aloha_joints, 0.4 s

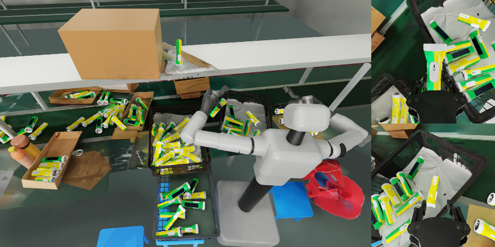R joints 74 57 -71 -99 100 48 -9, 536 -133 219, 52 53 -67, 56 -80 -21, 50. L joints -113 83 105 -109 -70 55 -23, 470 310 247, 54 -29 -79, -61 -78 -13, 34. Camera -573 515 1195, 67 3 -74, 5 -100 1
[-1.967, 1.455, 1.829, -1.902, -1.227, 0.965, -0.404, 0.46, 1.291, 1.000, -1.242, -1.734, 1.740, 0.837, -0.156, 0.69]

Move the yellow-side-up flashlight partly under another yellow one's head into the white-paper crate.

[-1.892, 1.287, 1.804, -1.906, -1.606, 0.921, 0.018, 0.00, 1.291, 1.000, -1.242, -1.734, 1.740, 0.837, -0.156, 0.70]
